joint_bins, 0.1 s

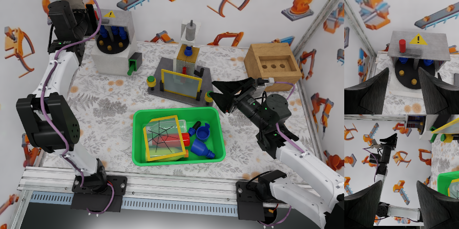R joints 24 55 27 29 -18 91, 277 -93 284, 75 66 1, 0 1 -100, 59. L joints 10 96 86 2 5 1, 536 376 322, 98 6 -16, 6 -100 0, 51. Camera -131 35 850, 47 1 -88, 5 -100 1

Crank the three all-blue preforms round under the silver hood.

128 128 128 128 128 128 162 129 121 123 128 128 128 156
